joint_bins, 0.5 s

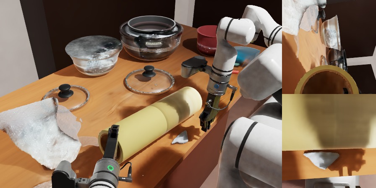R joints 79 80 -117 -113 -87 -102 279, 232 -68 51, 5 7 -100, 1 -100 -7, 13. L joints 3 -107 50 98 74 88 -198, 356 209 137, 64 -75 -13, 1 -16 99, 17. Camera -81 572 630, 57 -61 -55, -73 -68 0

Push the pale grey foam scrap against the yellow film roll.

143 151 115 151 112 135 129 48 127 120 129 87 124 138 161 0
